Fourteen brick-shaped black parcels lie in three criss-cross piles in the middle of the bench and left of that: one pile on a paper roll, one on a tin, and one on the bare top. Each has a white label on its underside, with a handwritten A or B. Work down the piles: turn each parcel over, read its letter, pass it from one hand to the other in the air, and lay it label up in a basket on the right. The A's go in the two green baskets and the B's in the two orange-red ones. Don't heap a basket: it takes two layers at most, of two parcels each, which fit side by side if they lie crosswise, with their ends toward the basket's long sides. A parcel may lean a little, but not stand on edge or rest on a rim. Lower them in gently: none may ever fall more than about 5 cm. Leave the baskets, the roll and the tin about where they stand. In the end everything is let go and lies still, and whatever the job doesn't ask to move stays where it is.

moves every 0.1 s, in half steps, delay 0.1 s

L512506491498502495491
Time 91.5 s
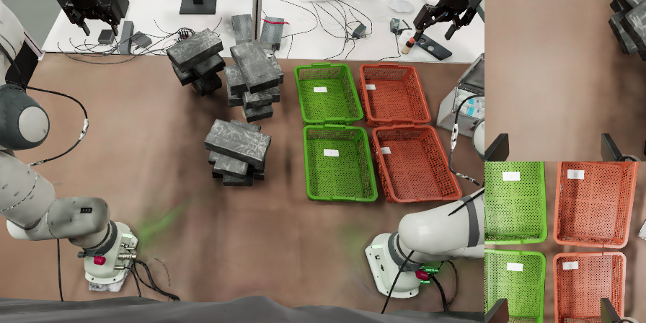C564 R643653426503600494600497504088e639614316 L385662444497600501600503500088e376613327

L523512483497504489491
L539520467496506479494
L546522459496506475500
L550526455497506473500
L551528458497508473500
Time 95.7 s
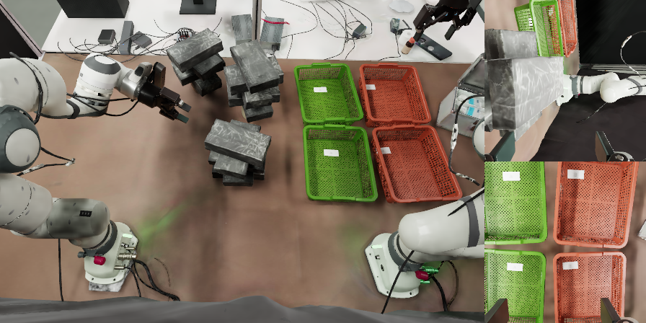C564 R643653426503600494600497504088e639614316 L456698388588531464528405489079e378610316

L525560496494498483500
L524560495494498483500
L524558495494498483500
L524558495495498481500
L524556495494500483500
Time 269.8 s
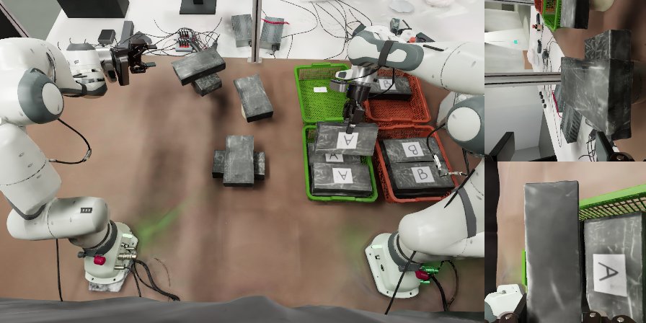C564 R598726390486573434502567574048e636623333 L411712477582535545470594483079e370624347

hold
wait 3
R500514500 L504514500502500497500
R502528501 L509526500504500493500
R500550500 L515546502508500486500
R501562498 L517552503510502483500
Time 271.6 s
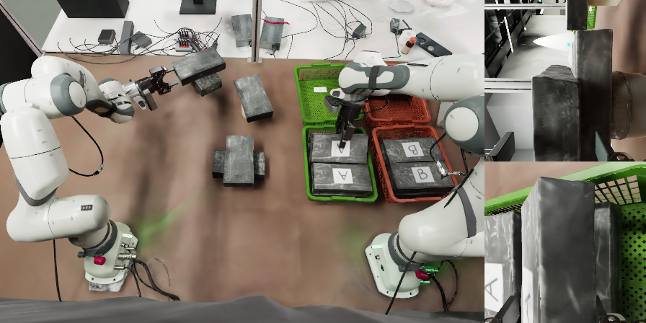C564 R597750390486583446503555584077e635623333 L426742479589501547500600499079e365650370

R501518498512500500507 L521498516
R502522497513500501506 L527500517
R501512494507498499500 L519504511
R501508498504500500500 L509502508
R500510500 L509498508
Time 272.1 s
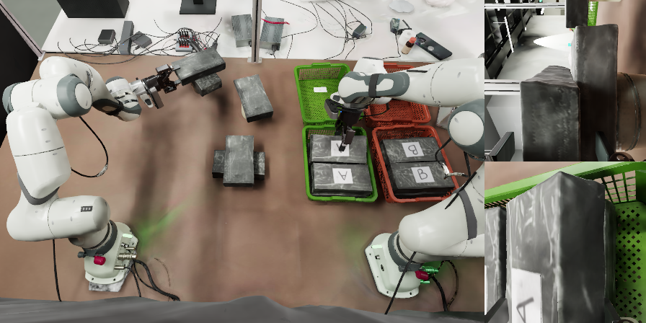C564 R598753390487587453503548588088e634621330 L431743483588501547500600500079e368652371

R501512498504500500500 L515498511
R501512498 L516500509
R501510498504500500500 L511500509
R501510498 L509500508
R499510497 L509500508
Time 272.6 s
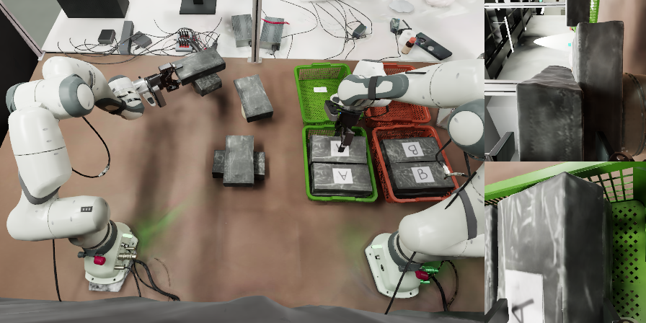C564 R598756390486588455503546589088e634621331 L434742484588500547500600500079e369653372

R499504497 L507500504500500500460
L502500501500500500460
L499500502500500500460
L497500501501500498460
L499500502501500498460
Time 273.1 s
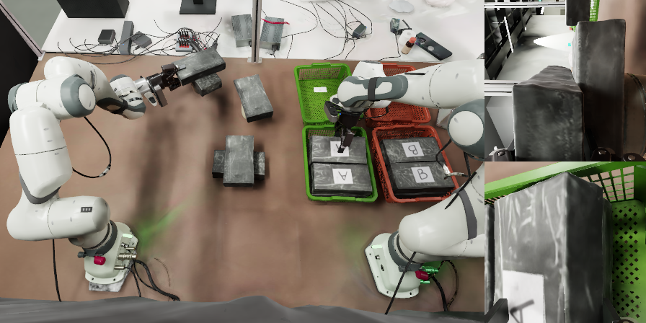C564 R597756390487588455503545589088e634621331 L435742485588500547500600500053e369654372

L500502500500500500460
L500500500500500500460
L501500498500500500460
hold
R503488506 L499486497
R505476512 L496472495
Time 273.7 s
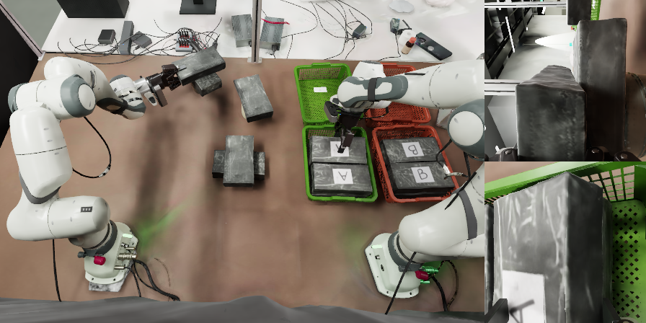C564 R598756390486589456503545589088e634621330 L435742485588500547500600500049e369653372

R505452519 L502446488506502501490
R506438522 L510428478510502503490
R505432519500500500500 L528438466517504503490
R504434514 L541452459521504503490
R496436511503500499500 L549466458524502502490
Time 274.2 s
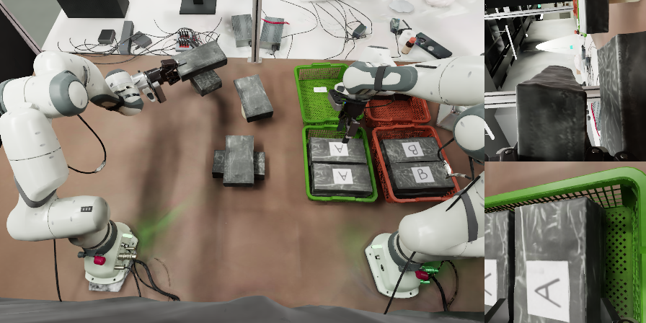C564 R599743395486589456503544590088e634619326 L439730480590499545497600509049e370645367

R490436513505500498500 L548464460525502505490
R482436515506500497500 L550460459525504505490
R478440515507500495500 L549462461526504503490
R477440517509500496500 L551470462528504504490
R480440516509500496500 L552474460528502504490
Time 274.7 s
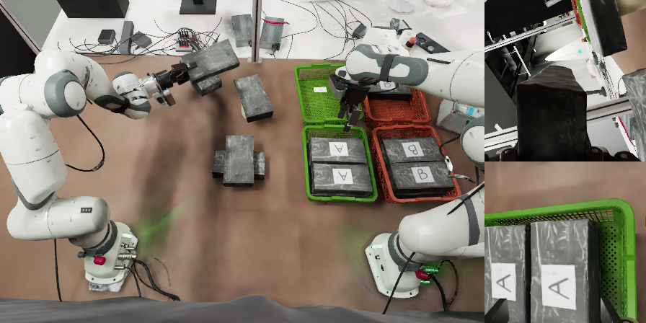C564 R595726398488592462503539592088e634615319 L453723470591493540492594533049e373639363

R480440516509500496500 L555470462528504504490
R479442518509500496500 L555472462529504505490
R480442516507500495500 L555476464529504505490
R481440517507498495500 L556476465530504503490
R480438519509498496500 L559478464530504503490
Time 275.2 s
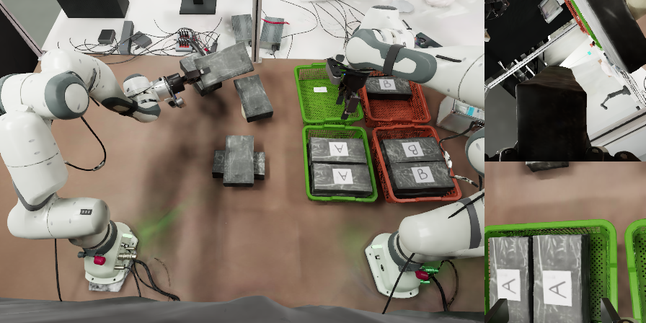C564 R589711403491595470503530595088e632613313 L468718460594489534489582557049e378637361

R479440518509500496500 L557480468531504506490
R480440516509500496500 L557482468531504506490
R479440518509500496500 L557482468531504506490
R480442519509500496500 L559482469531504506490
R481440517507500495500 L561484470531504506490
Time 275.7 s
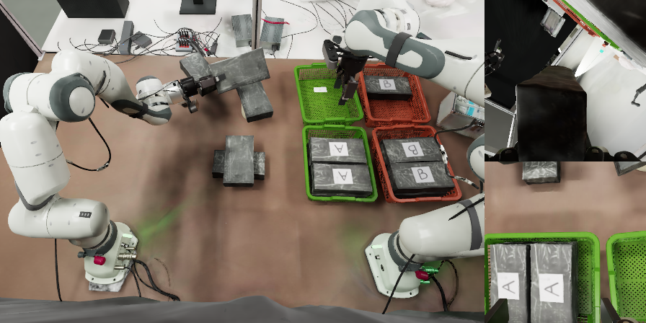C564 R583695407493597479503521598088e631613311 L484714450596487526487561578049e383636360

R479440518508500493500 L562484471532504504490
R479440518510500494500 L562486471532504504490
R479442521509500496500 L561488472534504505490
R480440519507500495500 L561488472533504507490
R479440521507500495500 L562488471533504507490
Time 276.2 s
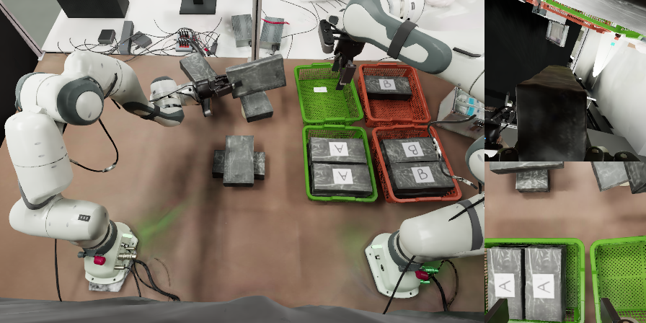C564 R577679411496599488503512599088e630613311 L500712442598486517488533594049e389637359

R477442521509502496500 L561488470535506508490
R479442521509502496500 L561488470536506506490
R480440519509500496500 L561488472536506506490
R478438520509500496500 L562490471536506506490
R478440522509500496500 L563488469535506508490
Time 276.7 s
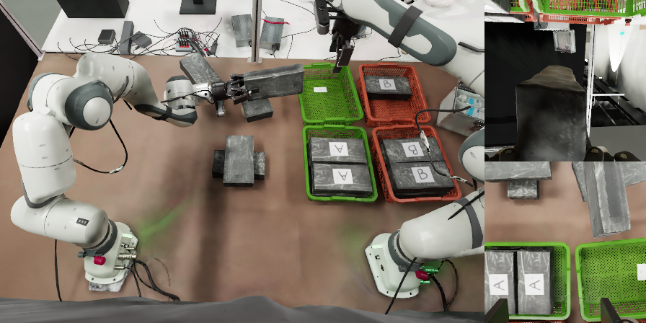C564 R571663416499600497502503600088e628614315 L517710433599490508492500600049e396637358

R489466515 L561486470535506508490
R499492506 L561486470535506508490
R504506505 L534488485521504503490
R503502504 L528490486519502504490
L527492485523502504490
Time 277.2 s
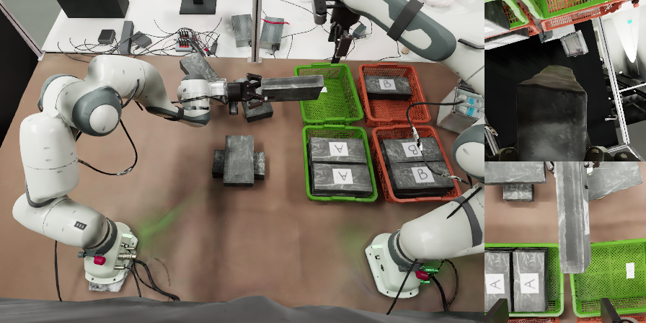C564 R569657417500600499502501600088e626616318 L530708426600495502497472596049e402637355

L540488479522504506490
L526488487511502501490
L512490495513502501490
L510492494518504501490
L519490490517504503490
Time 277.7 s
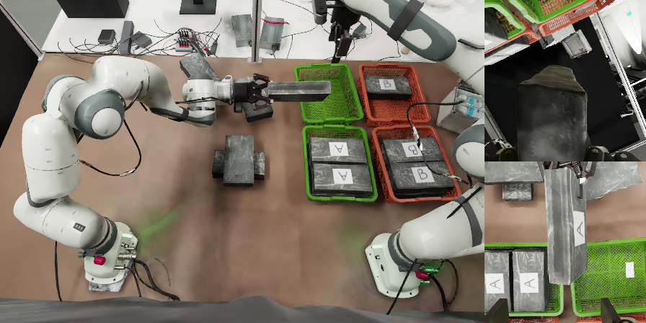C564 R569657418500600500502500600088e626616318 L536707422600499499500456590049e404637354

L518492492512502502490
L511494497510502503490
L509492496514502499490
L510492494519500499490
L514492492522500498490
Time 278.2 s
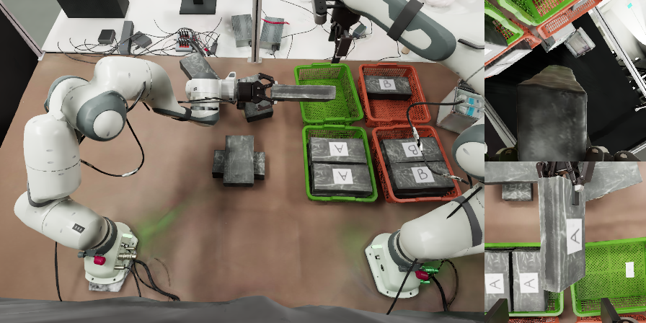C564 R569657418500600500502500600088e626616318 L540706420600501497503444583049e406637353

L509494496517500498490
L503492502540500497490
L498494503568500497490
L500494500585500495490
L501492498592502495490
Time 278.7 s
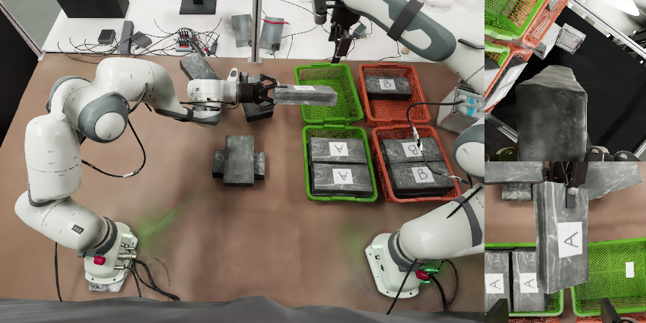C564 R569657418500600500502500600088e626616318 L541706420600502497503414552049e407637352

L500492500578500496490
L499492502562500496490
L500492500531500497490
L500494500506500497490
L498494499
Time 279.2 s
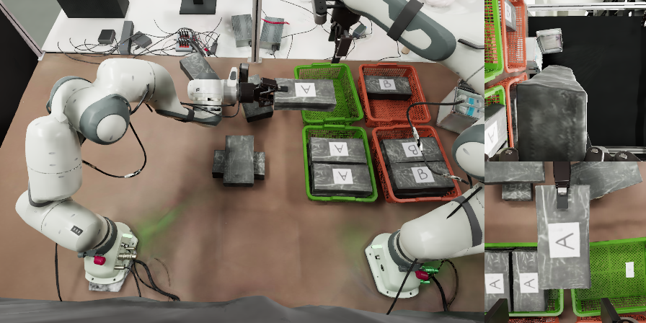C564 R569657418500600500502500600088e626616318 L542706420600502498502400500049e408637351

L499492502
L500494500
L500492500
L500496500
hold
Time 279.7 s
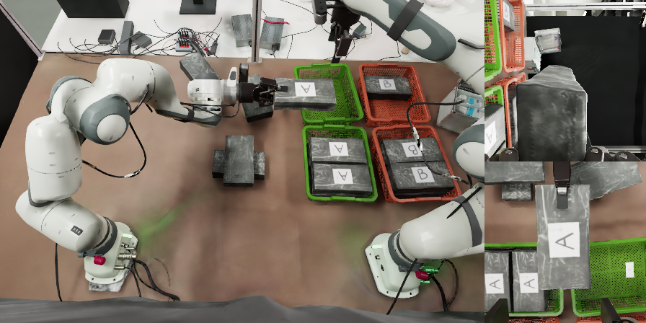C564 R569657418500600500502500600088e626616318 L541705420600500498500400500049e408637351

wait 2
L500496512493498501490
L501494523485496498490
R498506512506498501500 L503490540476494498490
R495512525511494504500 L504490550470492497490
R494526540519490506500 L504488555468490496490
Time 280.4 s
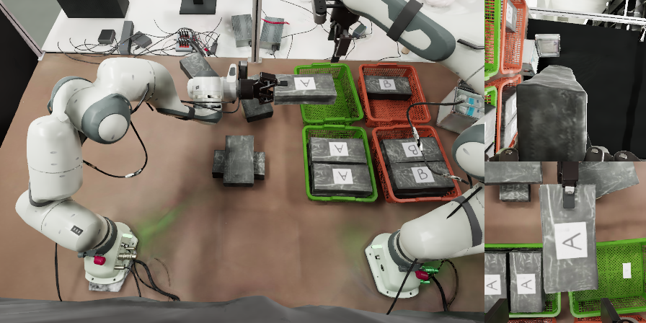C564 R568657420500600502501498600088e626616317 L541703425600499501499401514049e408638352

R494532547526488507500 L505486553466490495490
R493536553530486508500 L506488551466492495490
R494536552528486507500 L506488554468492496490
R496536553527486508500 L505488556468490496490
R495534554527486508500 L505488553465490497490
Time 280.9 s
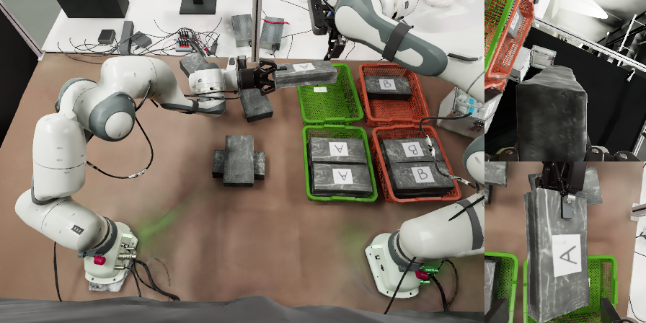C564 R565665433491596525491474596088e628613311 L542700439599496510492410543049e409643356

R496534553527486508500 L505488553466490495490
R494534552527486508500 L504488555468490496490
R494534552529488509500 L503488557468490496490
R494534552526488510500 L506488554465492497490
R491538548521490507500 L506488554465492497490
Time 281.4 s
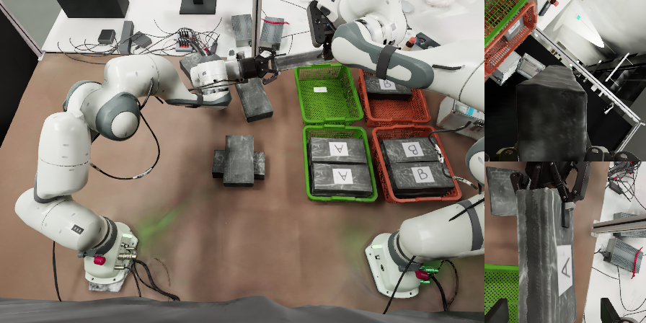C564 R563673448480586547482450585088e629613311 L542696452598497520483428568049e410647359

R491540545513492505500 L506490551470492497490
R494526527508496502500 L505494532482494499490
R496522519 L503500511
R497520514 L502504501
R494530519
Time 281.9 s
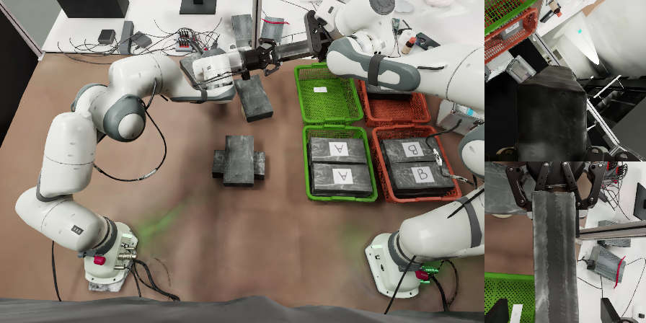C564 R561681456475581553480442579088e629615316 L543694460597499525479441578049e412651360

R496518516 L498502503
R499510511
R498508508
R497516510
R499514511
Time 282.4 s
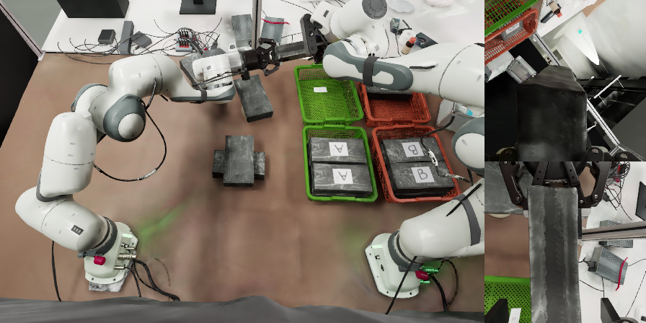C564 R559686459475581553480442579088e629617321 L543695460597499525479441578049e412652360

R500510509
R500510509
R499510511
R501508507502500501460
R501502503502500501460
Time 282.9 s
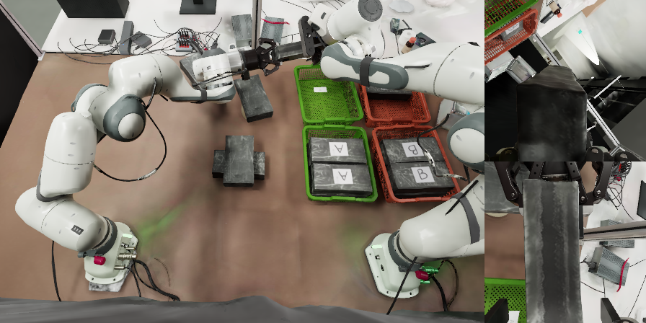C564 R558689461475581553480442579087e628618324 L543695461597499525479441578049e412652360

R503500499500500500460
R504500497500500500460
R503500499500500500460
R503498499500500500460
R504500497501500498460
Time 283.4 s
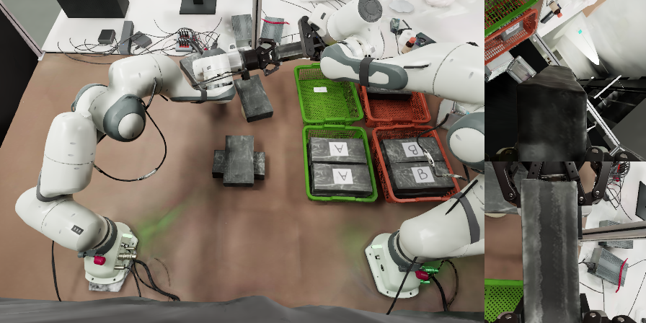C564 R558689462474581553480442579048e628618324 L543695461597499525479441578049e412652360

R503500499501500498460
R503500499500500500460
hold
hold
L497500501500500500531
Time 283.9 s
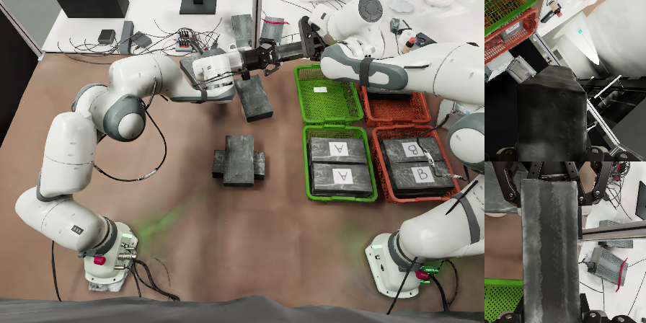C564 R559689461475581553480442579048e628618324 L543695460597499525479441578049e412652360

L497500501500500500531
L483500497500500500531
L474502490500500500524
R494496499 L454502479501502498515
L440502476503502499506
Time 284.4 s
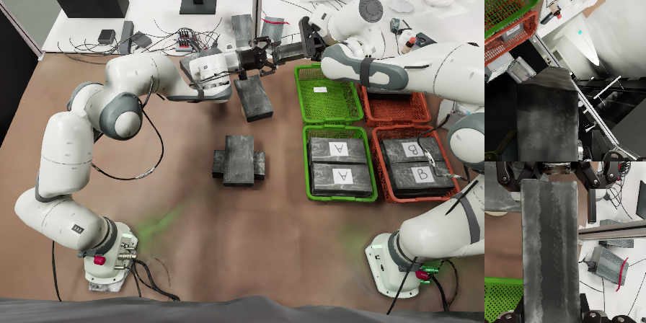C564 R559689461475581553480442579048e628618324 L539695460597499525479442578077e410649360

R511500504 L435508468506506501500
R526500507 L439510461510508503500
R545510518499502497490 L449518451514514503500
R553518525 L451524448519518504500
R545532534498504499490 L451524448520520505500
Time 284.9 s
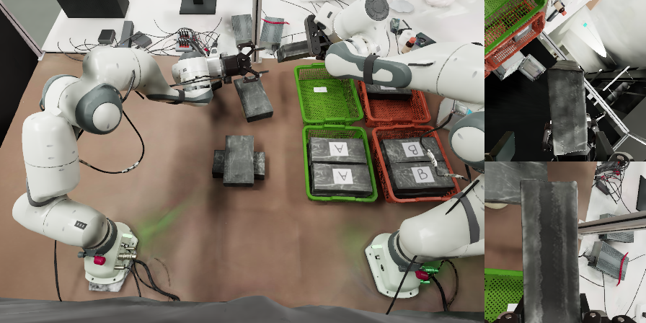C564 R565690464476581553480442579048e629618324 L524698452598499518486434574079e400639357

R537540541499506502490 L452524450520518505500
R528546541498506499490 L455522450519516504500
R531544538498506499490 L456524448519518504500
R535542536498508499490 L453524449520518505500
R537544532498506499490 L451522452520518505500
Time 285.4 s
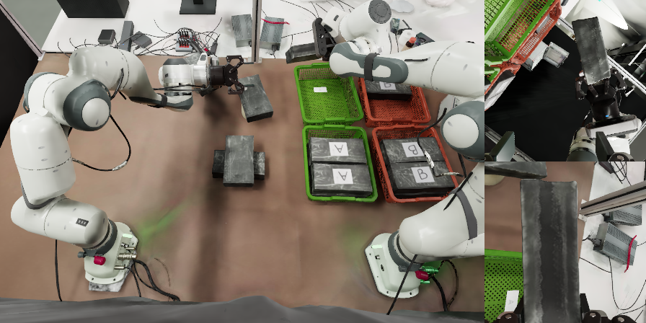C564 R576701473479582553485444581048e631623332 L512704440600501502499421562079e394635356

R538546530499506497490 L452522450520518505500
R539546529498508499490 L453524449519518504500
R538546526498508499490 L452524450519518504500
R539548524498506499490 L452524450520516505500
R540546522498508499490 L454522451519516506500
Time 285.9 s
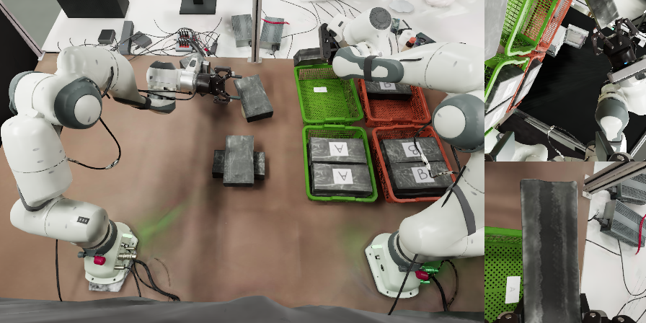C564 R586713479483584552490446584048e632628339 L499710429599506487511412546079e390632355

R544548520498508499490 L455522450519518506500
R540546518499508497490 L453522449520518505500
R540548518499508497490 L451524452519518504500
R524528511 L452524450519518504500
R504508505 L454522451520518505500
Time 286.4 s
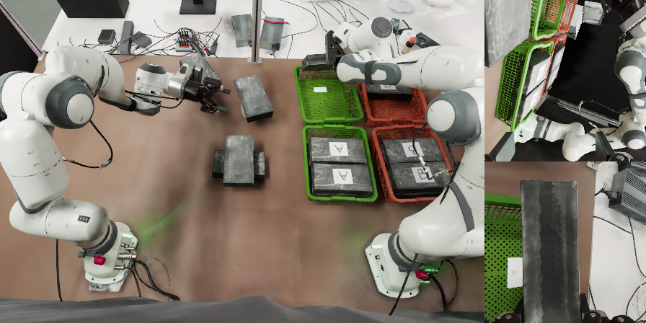C564 R597726484487585551495448585048e634632344 L487716417595514474521406526079e386629352

R496494500 L454522451520518505500
L450522449520518505500
L451522452519518504500
L452524450519516504500
L457522453519516504500
